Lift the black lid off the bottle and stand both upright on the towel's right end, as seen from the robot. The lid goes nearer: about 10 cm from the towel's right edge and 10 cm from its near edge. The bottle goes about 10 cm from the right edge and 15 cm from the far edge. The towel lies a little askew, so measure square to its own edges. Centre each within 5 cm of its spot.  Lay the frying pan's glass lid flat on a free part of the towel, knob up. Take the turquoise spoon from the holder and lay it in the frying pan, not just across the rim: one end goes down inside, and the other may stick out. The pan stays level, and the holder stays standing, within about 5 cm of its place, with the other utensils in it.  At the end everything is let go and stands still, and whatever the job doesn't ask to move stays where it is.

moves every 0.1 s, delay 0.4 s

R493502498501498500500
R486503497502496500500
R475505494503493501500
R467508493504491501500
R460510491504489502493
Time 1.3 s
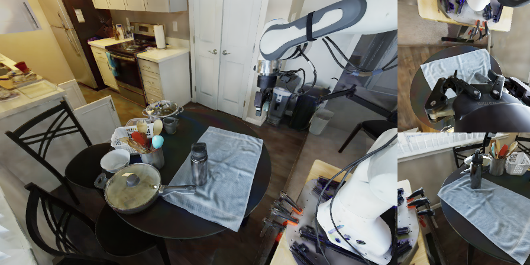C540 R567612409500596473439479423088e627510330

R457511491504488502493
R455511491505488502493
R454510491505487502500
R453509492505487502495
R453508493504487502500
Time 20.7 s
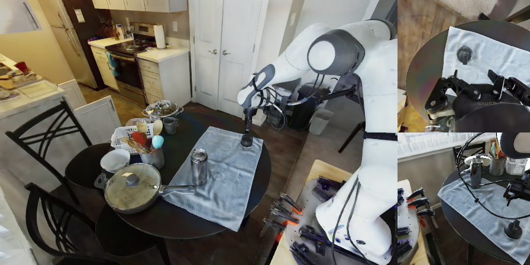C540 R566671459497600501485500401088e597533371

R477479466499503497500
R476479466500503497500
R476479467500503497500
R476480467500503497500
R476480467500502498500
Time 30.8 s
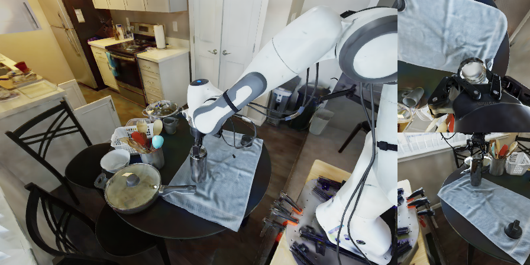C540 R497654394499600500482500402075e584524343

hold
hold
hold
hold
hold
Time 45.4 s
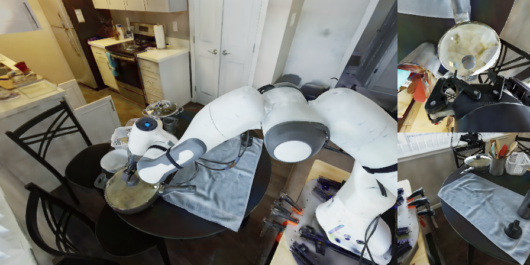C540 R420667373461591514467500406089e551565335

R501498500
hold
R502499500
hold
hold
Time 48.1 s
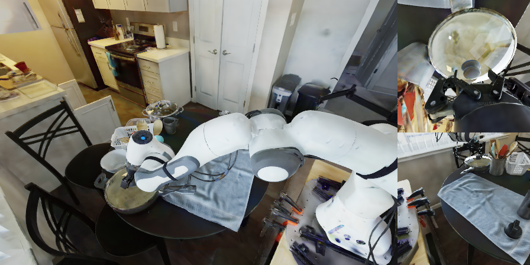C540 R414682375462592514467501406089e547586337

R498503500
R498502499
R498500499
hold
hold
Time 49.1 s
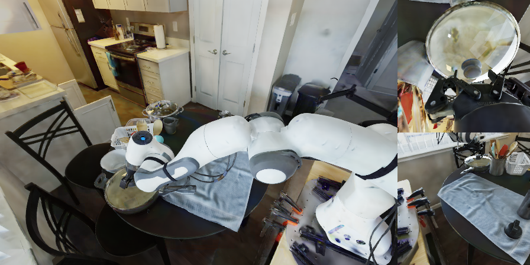C540 R412683375461591514467500406089e547589338

hold
R501500499500500500460
R501500499500500500460
R501500499500500500460
R501500500500500500460
R501500500500500500460
R501500499500500500460
R501500498500500500460
R501500499500500500460
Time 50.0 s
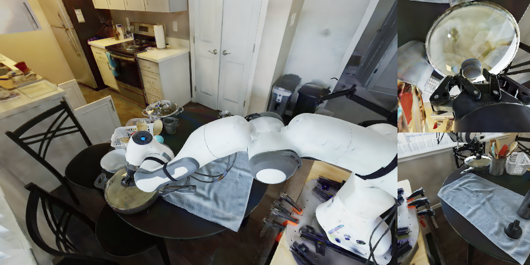C540 R412683375461591514467500406053e547589338

R501500499500500500460
hold
hold
hold
hold
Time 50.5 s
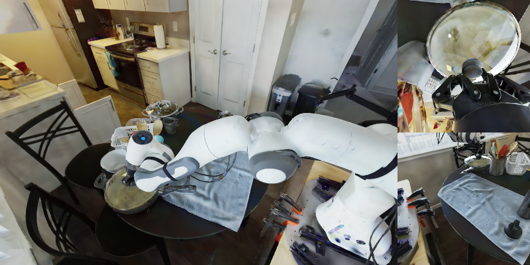C540 R412683375461591514466500406052e547588338

R503488497
R504475494
R507463489
R509452485
R507457487
R504464493
R503474500
R501481506
R499484508502501502490
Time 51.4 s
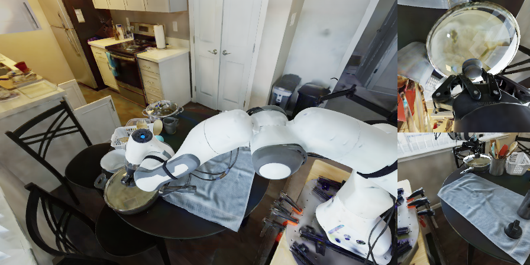C540 R414677371462591513467499406051e547581336

R496483508502501503490
R495484506502501503490
R496487503
R498492500
R499498499
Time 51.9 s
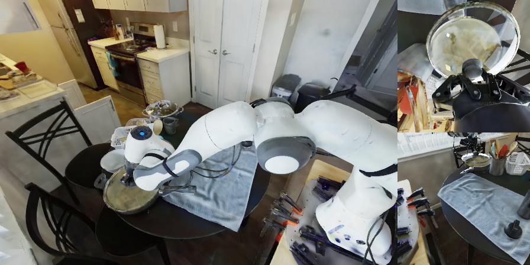C540 R416674371462591513467500406051e548575335

R500502499
R500503500
R499503501
R499501501
R498500501
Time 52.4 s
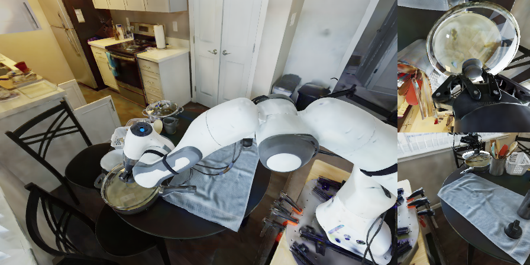C540 R415670371460591514467500406051e548573335

R498501500
R498501500
R498501500
R498501500
R507500499
R515500497
R530500496
R543498495
R553495495499501498490
R559492495499501497490
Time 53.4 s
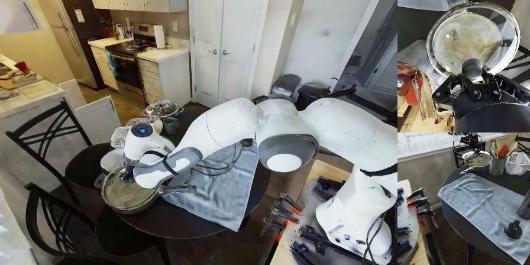C540 R416671372459590515466500406051e549571334

R562490496499501497490
R563490497
R564490500499501498490
R563491501
R562491504499501498490
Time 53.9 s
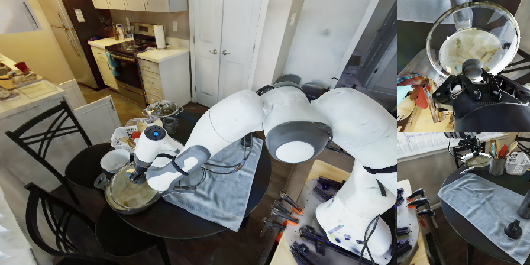C540 R428672372459590516464500407051e552561333

R560491506
R558491509499501499490
R556491511
R554491513499501499490
R553491513498501499490
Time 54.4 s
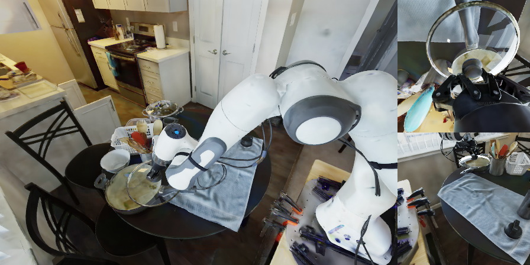C540 R447672375461590518460501408051e558548334

R550490513498501500490
R548490513498501500490
R547490515499501500490
R546490516499501500490
R544490517499501500490
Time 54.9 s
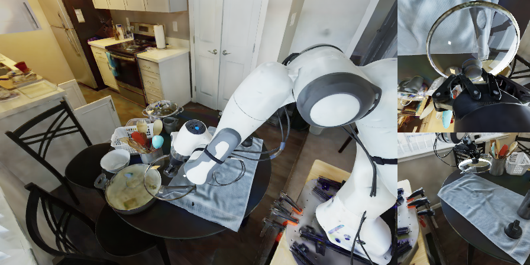C540 R464672383463591520455501411051e564541337

R543490517499501500490
R541490519499501500490
R540489520499501500490
R539489521500502501490
R539489521500502501490
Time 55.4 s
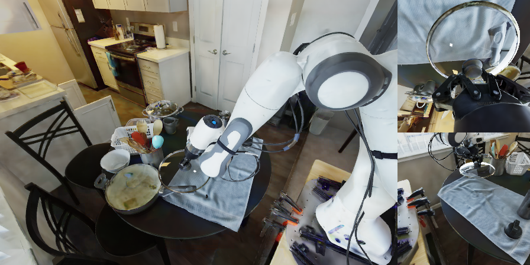C540 R480672393464591522449501414051e570535342

R538492521500502501490
R538495521500501500490
R534503519500501500490
R531511517
R521522511500499501490
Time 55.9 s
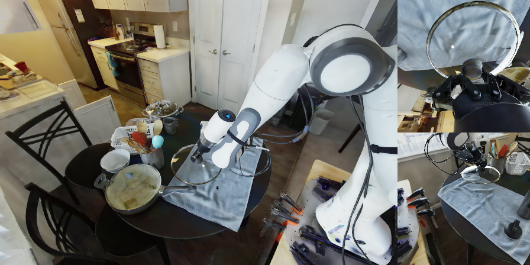C540 R495672403466591524443500418051e576533349

R512533506
R503541502500497501490
R497543499500496501490
R492534499501496501490
R489528502501496501490
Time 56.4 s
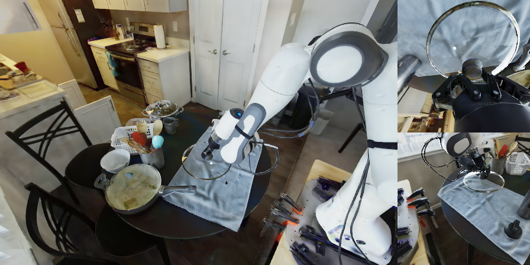C540 R507677411467591525439500421051e579534356

R488522503501496501490
R488518504501496501490
R488516503501496501490
R489512502501496502490
R490510502501496502490
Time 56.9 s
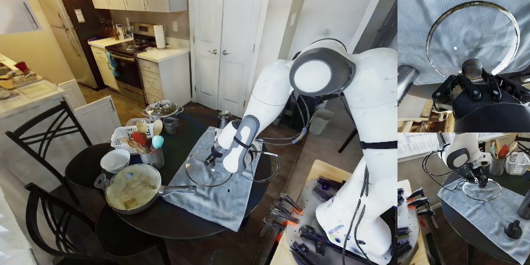C540 R509691410468591525439500421051e574543362

R491509501501496501490
R491509502501497501490
R491508502501497501490
R491507502501497501490
R492507501501497501490
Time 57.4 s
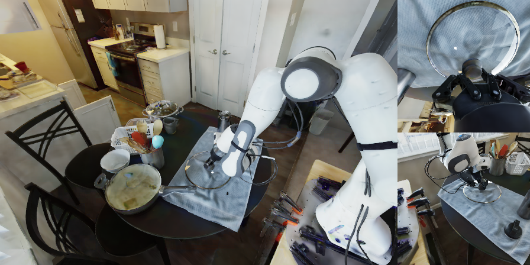C540 R508696410468591525439500421051e571547364

R492505501501497501490
R492502501501497501490
R493502501500496501490
R493502500500496501490
R493502500500497501490
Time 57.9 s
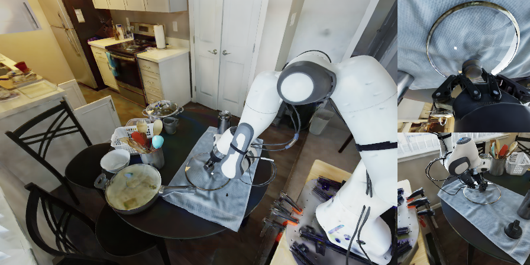C540 R508698411468591525439500421051e570549365

R493502500500497501490
R494502500500497501490
R496501500
hold
hold
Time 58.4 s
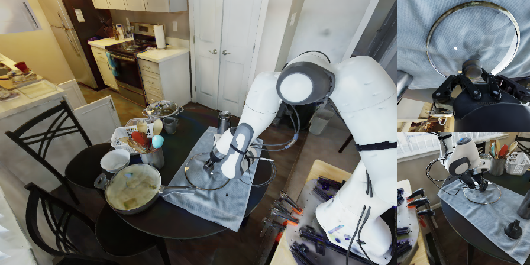C540 R507698411467591525440500420051e571550365

hold
hold
R501501500500500499518
R501501500500500499518
R501501500500500499518
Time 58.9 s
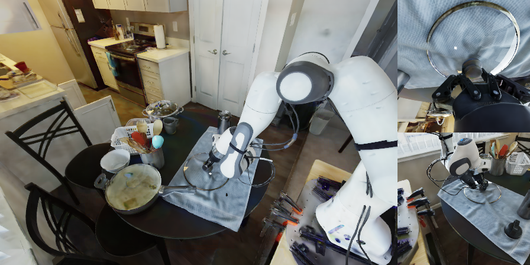C540 R506699411466591524441499419051e571551367

R502502499500500499511
R504503497
R504503497
R504503497
R504503497
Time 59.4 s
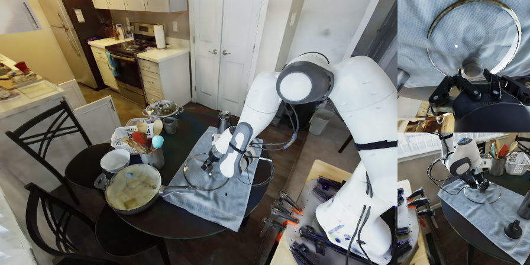C540 R505698412465590525442500419070e571551367

R504503497
R503502498
R502501499
hold
R502485499
R503471498
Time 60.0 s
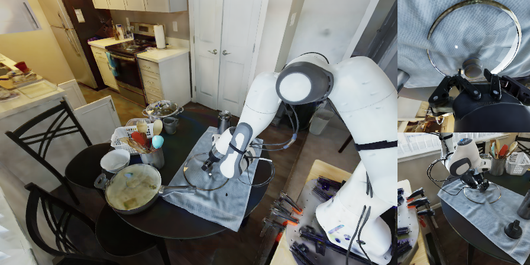C540 R506699411466591525442500419070e571551366

R497449497499498498500
R491431495497496496500
R479420495496491493500
R472415495496488491500
R466417497496486489500
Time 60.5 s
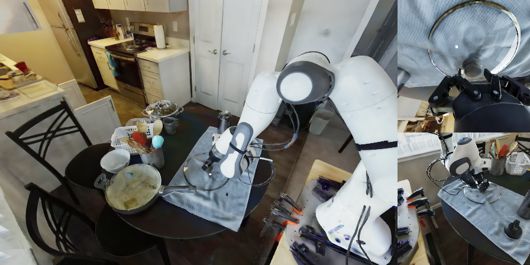C540 R506696411466591525442500418070e573547364

R462421500496485489500
R461428503496484489500
R460434505496484490500
R463445508497486491500
R463454508497488492500
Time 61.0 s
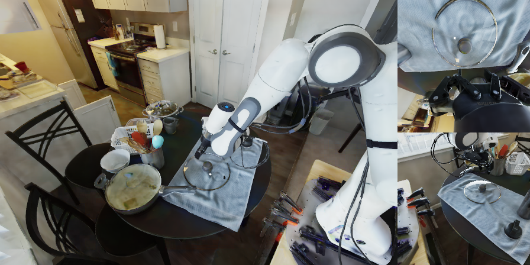C540 R494668409473595515453501412070e580532354

R462463506498490493500
R459468506498490494500
R454475507498491495500
R451479509498492495500
R448484511499493496500
